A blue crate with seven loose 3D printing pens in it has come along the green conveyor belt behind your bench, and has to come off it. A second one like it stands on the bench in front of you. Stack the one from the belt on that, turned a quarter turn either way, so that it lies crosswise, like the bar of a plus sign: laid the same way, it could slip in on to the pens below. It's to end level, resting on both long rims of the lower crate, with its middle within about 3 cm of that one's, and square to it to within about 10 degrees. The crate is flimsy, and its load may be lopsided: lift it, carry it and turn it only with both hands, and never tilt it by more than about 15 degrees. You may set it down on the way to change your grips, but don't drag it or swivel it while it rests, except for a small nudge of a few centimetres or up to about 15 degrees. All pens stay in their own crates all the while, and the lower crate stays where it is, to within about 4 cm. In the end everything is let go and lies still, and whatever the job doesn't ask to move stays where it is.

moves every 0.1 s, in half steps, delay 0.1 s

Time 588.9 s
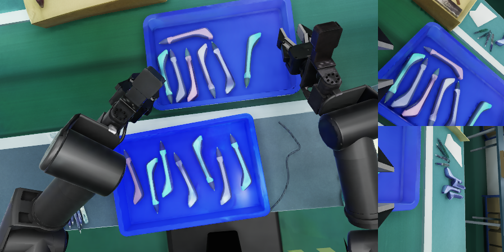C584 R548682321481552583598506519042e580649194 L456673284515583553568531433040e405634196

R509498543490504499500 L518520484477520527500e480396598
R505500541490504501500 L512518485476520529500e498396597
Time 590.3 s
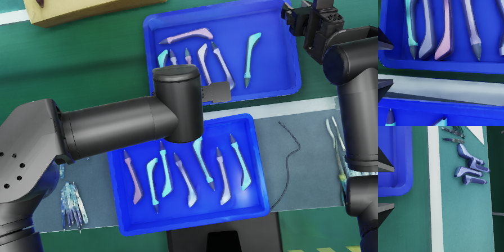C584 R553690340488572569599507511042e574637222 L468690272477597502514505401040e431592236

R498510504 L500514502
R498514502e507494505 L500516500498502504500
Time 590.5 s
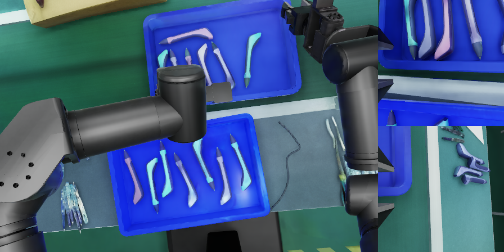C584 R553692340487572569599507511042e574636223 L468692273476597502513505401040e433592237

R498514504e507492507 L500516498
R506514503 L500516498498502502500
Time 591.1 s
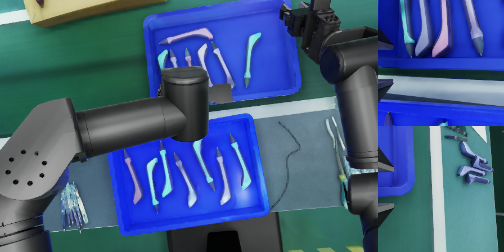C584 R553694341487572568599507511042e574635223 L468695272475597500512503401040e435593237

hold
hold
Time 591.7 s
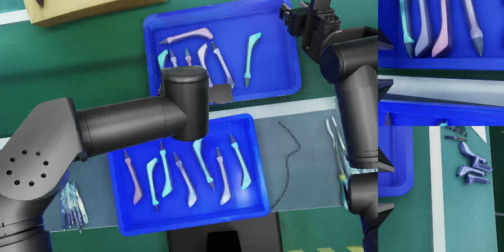C584 R553695341487572569599507511042e574635224 L468695273475597501511504401040e436593237

R496544503 L500542500
R496540500 L498540498
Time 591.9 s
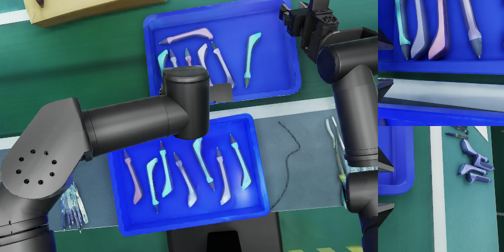C584 R553698342487571569599507511042e573635225 L468698274475597501511504401040e437595237

R498534498 L498534496
R498526500 L498528498
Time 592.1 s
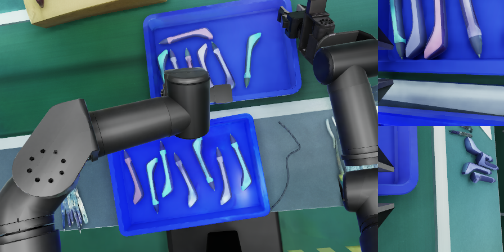C584 R553702342487572569599507511042e572634225 L468702273475597501511504401040e438597236

R496520500 L500522498
R496514500 L500514498
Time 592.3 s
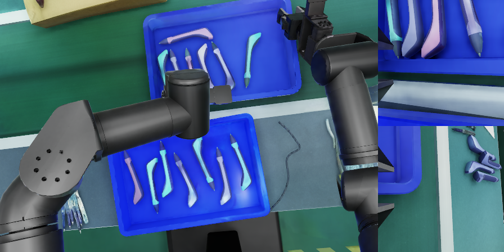C584 R553704342488572569599507511042e571634226 L468705273475597501511504401040e439599236

R496512500 L500514498e501522494
R498514500 L500516500e501526492
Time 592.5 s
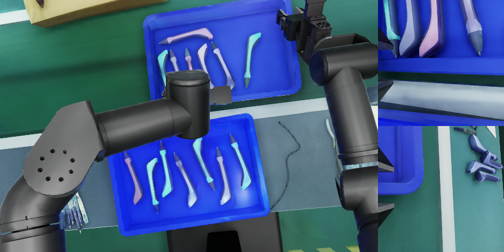C584 R553706342488572569599507511042e570634226 L468706274474597501511504401040e439600236

R496516500e503492508 L501518494
R496516498e503492508 L498516498
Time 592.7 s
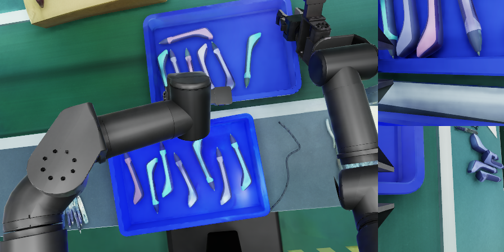C584 R552707342486571569599508511042e570633227 L468708273474597501511504401040e439603235

R506510499 L500510500
R504504500498500498460 L500506498500500502460
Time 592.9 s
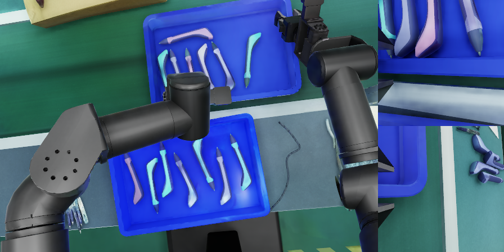C584 R552708342487572569599507511042e570633227 L468709273475597501511504401040e439603235

R502500500500500500460 L500502498500500502460
R500498500500500500470 L500502498500500500472
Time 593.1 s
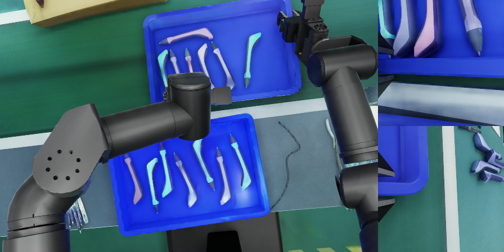C584 R553709342488572568599507511024e570633228 L468709273474597501511504401022e440604235

R496500500500500500484 L500500500500500500485
R496502500500500500484 L500500500500500500485
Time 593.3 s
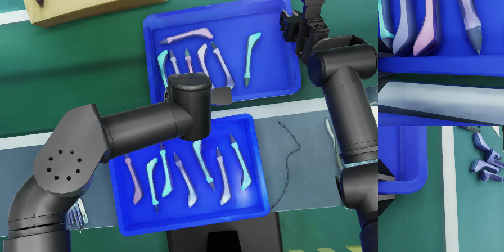C584 R553709342488572568599507511017e570633228 L468709273474597501511504401016e440604235

R496502500500500502484 L500500500500500500485
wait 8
R496490500 L500490500
R496480500 L500480500
R498456502 L500458502
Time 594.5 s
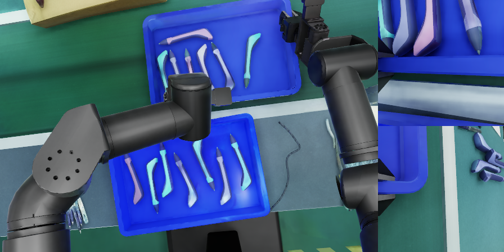C584 R553708341488572568599507511017e571633227 L468709272474596500512503401016e439603235

R500436504 L501438506
R495420505504498500490 L504422500
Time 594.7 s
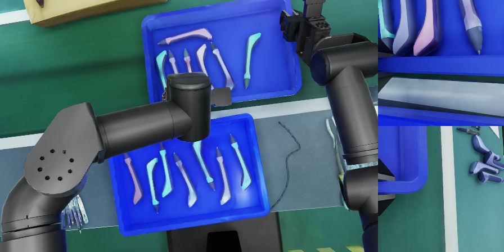C584 R553702341488573567599507511017e574633226 L467703272474596500512503401016e437599236

R492414503504494500490 L503416492502496500490
R478414499504490500490 L505418472502490498490
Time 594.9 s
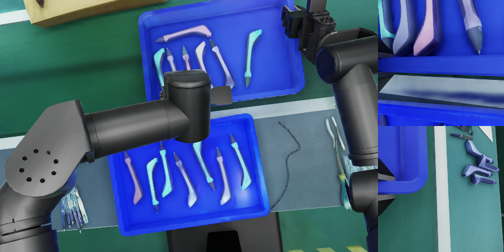C584 R552697341487573567599507512017e575634225 L467697271473596499513502401016e435596236

R470420496502486500490 L507422459502488498490
R461442491502484500490 L508442447502484498490
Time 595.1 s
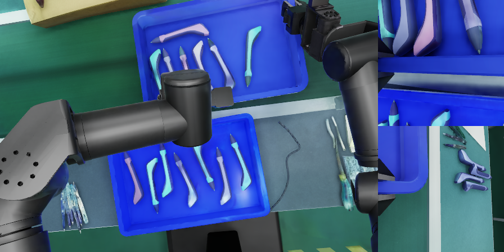C584 R549689340484572567598507516017e578633225 L467689267473596498517503401016e433594236

R459456489502482500490 L513460441502482498490
R463470491502484500490 L508468451502484500490
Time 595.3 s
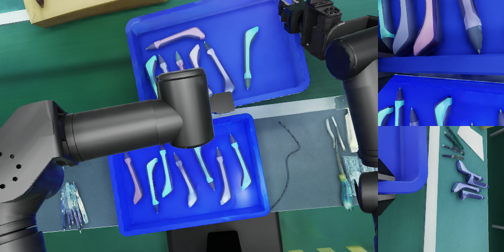C584 R545684338479573565597507523017e579632225 L468685259474597496523503403017e431592236

R457480491502482500490 L508476447502482500490
R449488488502480500490 L511488441502480500490
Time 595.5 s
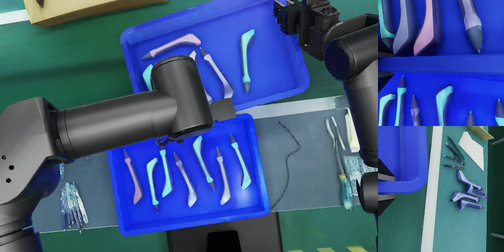C584 R541682337476572565596507528017e579632225 L469683255474596496527503404017e430590236

R452494484502482500490 L511496441500480498490e494466503
R448494484502480500490 L509498443500480500490e496450503
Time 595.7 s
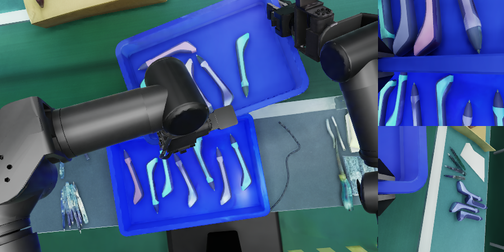C584 R537682336472572563594507534017e580632225 L471682248475597493535503406017e430589236

R440494481502476500490 L505494442502480502490
R444496481502478498490 L509498445502482502490
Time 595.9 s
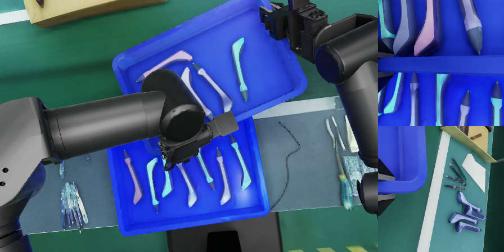C584 R531682334467572561591507541017e580632225 L472682242476597491542502409016e429585237

R440494479502478500490 L511498445502480502490
R434494476500476500490 L515498439502478500490
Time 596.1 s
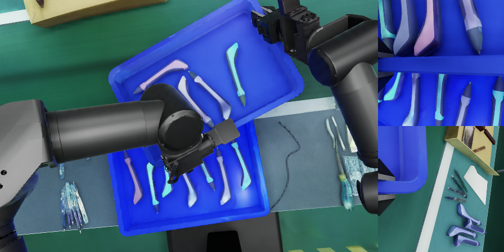C584 R526682331463572558588507547017e579631226 L473682235476597489549502413016e428583237

R442494481500478500490 L514498449502480500490
R440494479502478500490 L516496452502480500490e479520493
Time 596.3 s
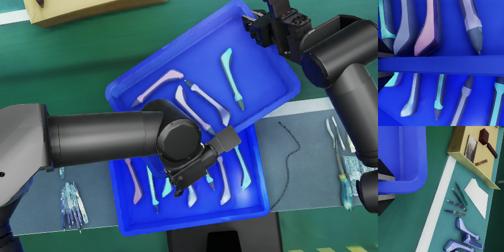C584 R520682329458572555584507554017e579631226 L475682229477597488555503417017e427583236

R435494474502476500490 L521498446502478500490e477528491
R443498473500478500490 L522500448498480500490
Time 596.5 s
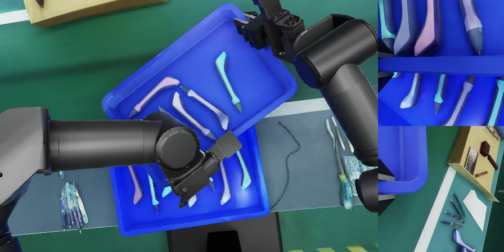C584 R514682327454572552579507561017e578630227 L477682224477597487561504421017e425585236

R443496473500478500490 L524498455500480500490
R433492472502476502490 L524498453502476500490
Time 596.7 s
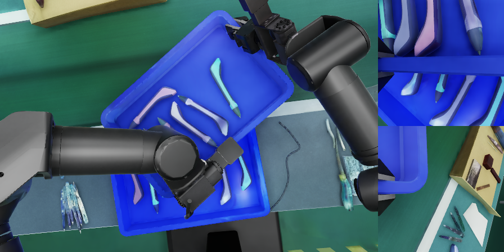C584 R509682324451572548574507566017e578630228 L480682219478596485567503426017e424587235

R439496472500478500490 L521498456500480500490e489522493
R441498471500478500490 L523500460500480500490
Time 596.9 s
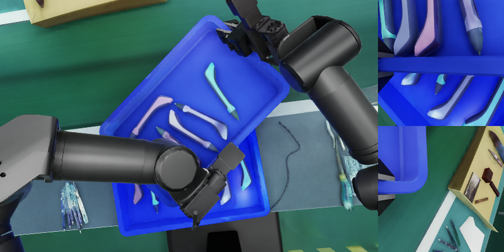C584 R503682321447572544569507572017e576629229 L482682214480596483573504432017e423589235

R437496468500476500490 L529500459500476498490
R444498467500478500490 L525498463500480498490
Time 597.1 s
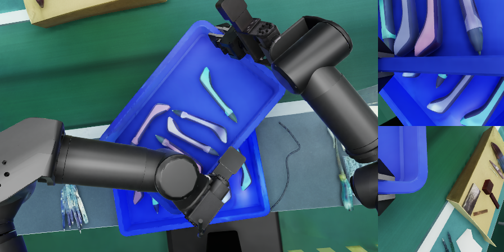C584 R497682318443572540563507577017e575629230 L485682209481596482578504437017e423591234

R444498467500478500490 L526496467500480500490
R440498465500476500490 L530498465500478500490
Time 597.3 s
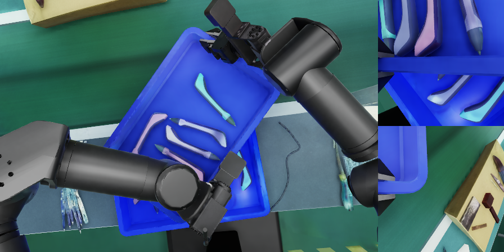C584 R491682315441572535557507582017e574628231 L487682206483597480582503443017e423593234

R444500465500478500490 L528498469500480500490
R446500463500478500490 L528498471500480500490
